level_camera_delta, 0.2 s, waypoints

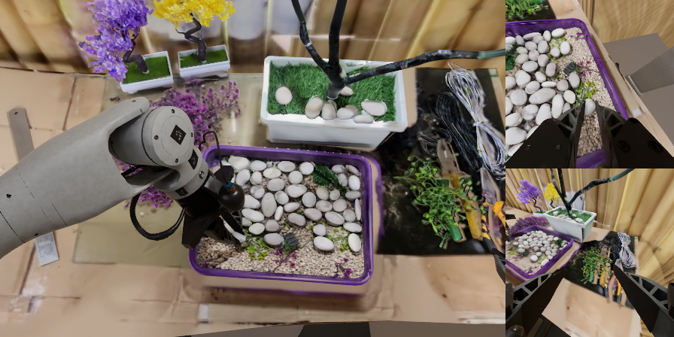R 386 652 154, -32 59 74, 92 0 40, 82. L -24 760 188, 44 84 -32, -38 -16 -91, 19. Camera 827, 0 92 38, 100 0 0

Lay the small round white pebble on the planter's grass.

L500495500500500500494
